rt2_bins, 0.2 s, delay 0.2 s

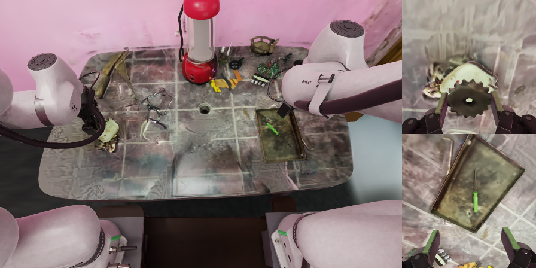R 394 -322 152, 0 0 -100, -60 80 0, 91. L 408 372 65, 0 1 -100, 99 13 0, 65. Camera -4 -10 849, 42 -1 -91, -3 -100 -1

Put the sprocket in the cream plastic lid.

0 128 128 128 128 128 128 0 128 128 128 128 128 128 184
